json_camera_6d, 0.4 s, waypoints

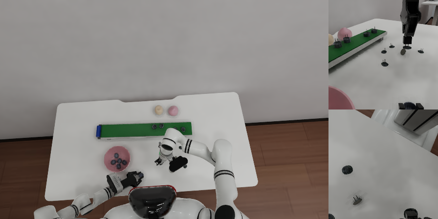R -14 287 1187, -11 48 87, -83 44 -35, 1. L -136 373 1220, 71 -22 66, 55 76 -34, 23. Camera 1296, -1 -40 -92
{"right": {"position": [-0.014, 0.287, 1.187], "rotation": [0.549, 0.760, -0.348, -0.828, 0.437, -0.351], "gripper": 0.001}, "left": {"position": [-0.136, 0.373, 1.220], "rotation": [0.434, -0.606, -0.666, 0.549, 0.764, -0.338], "gripper": 0.023}}

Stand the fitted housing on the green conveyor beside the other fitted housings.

{"right": {"position": [-0.104, 0.317, 1.181], "rotation": [0.558, 0.756, -0.342, -0.821, 0.445, -0.356], "gripper": 0.000}, "left": {"position": [-0.139, 0.359, 1.193], "rotation": [0.435, -0.607, -0.665, 0.553, 0.763, -0.335], "gripper": 0.017}}
